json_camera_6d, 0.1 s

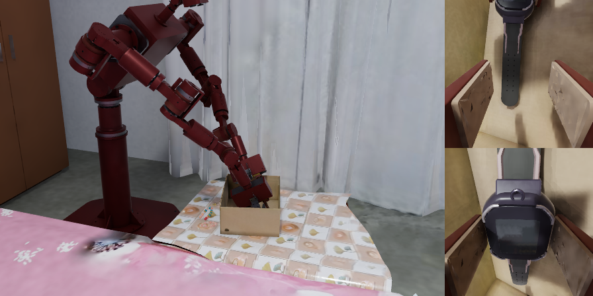R 158 251 1843, 45 75 48, -89 39 22, 43. L 138 181 1929, 34 92 -20, -92 37 15, 36. Camera 905, 0 -94 -34
{"right": {"position": [0.158, 0.251, 1.843], "rotation": [0.020, 0.528, -0.849, -0.892, 0.394, 0.223], "gripper": 0.043}, "left": {"position": [0.138, 0.181, 1.929], "rotation": [-0.211, -0.131, -0.969, -0.916, 0.372, 0.150], "gripper": 0.036}}

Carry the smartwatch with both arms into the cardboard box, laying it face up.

{"right": {"position": [0.160, 0.251, 1.843], "rotation": [-0.010, 0.516, -0.856, -0.892, 0.382, 0.241], "gripper": 0.032}, "left": {"position": [0.138, 0.181, 1.929], "rotation": [-0.211, -0.130, -0.969, -0.916, 0.372, 0.150], "gripper": 0.035}}
